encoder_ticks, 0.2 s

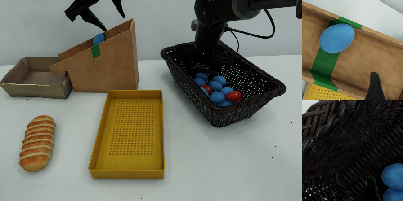R joints 20 156 -129 -12 47 47, 564 -116 52, 35 -3 -94, -35 -93 -10, 49. L joints -13 140 -133 -18 62 -32, 565 118 209, 36 -37 -86, 32 -82 48, 49. Camera 29 13 416, 75 2 -66, 1 -100 -2
2273,3828,584,1916,2588,2588,49,1896,3646,537,1841,2749,1684,49

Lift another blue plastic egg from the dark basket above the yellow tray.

2268,3859,542,1926,2605,2578,48,1912,3597,593,1790,2769,1670,49
